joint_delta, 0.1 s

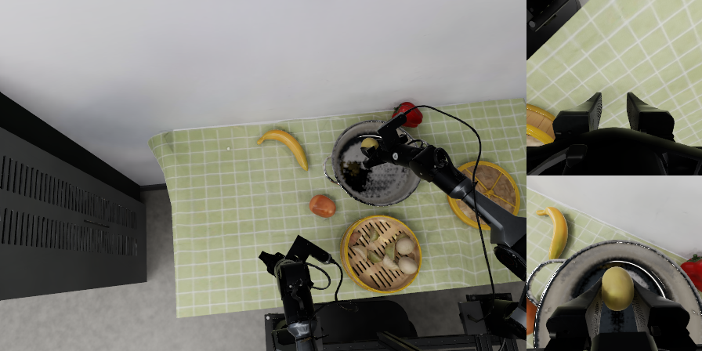R joints 32 128 -107 -5 38 10, 495 9 105, 49 29 -83, 50 -86 0, 34. L joints 5 63 -39 -2 65 40, 175 299 131, 9 1 -100, 60 80 6, 29. Camera 179 356 1058, 26 -3 -97, -9 -100 0

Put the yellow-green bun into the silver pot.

R493565434516522476498 L500500500500500500501
